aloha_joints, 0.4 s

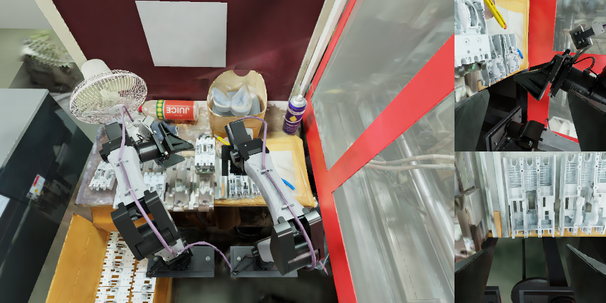R joints 19 81 66 -55 7 18, 270 -55 140, 36 0 -93, 0 -100 0, 80. L joints 29 89 71 -61 68 0, 302 131 229, 52 -77 -36, 2 -41 91, 87. Camera -81 9 921, 49 -2 -87, 0 -100 2
[0.509, 1.552, 1.236, -1.056, 1.190, -0.004, 1.00, 0.337, 1.419, 1.155, -0.963, 0.115, 0.317, 0.92]

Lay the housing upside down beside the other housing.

done
